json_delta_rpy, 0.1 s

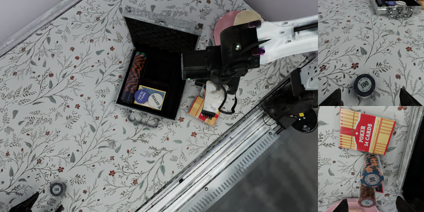R 180 -198 120, 5 -10 -99, 83 56 -1, 59. L 227 377 69, 36 -81 -46, -91 -42 4, 76. Camera 107 62 767, 18 -14 -97, -65 -76 -1

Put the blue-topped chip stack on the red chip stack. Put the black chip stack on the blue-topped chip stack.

{"left": {"rotation": {"roll": 0.1, "pitch": -0.2, "yaw": 0.1}, "grip": 0.79}}
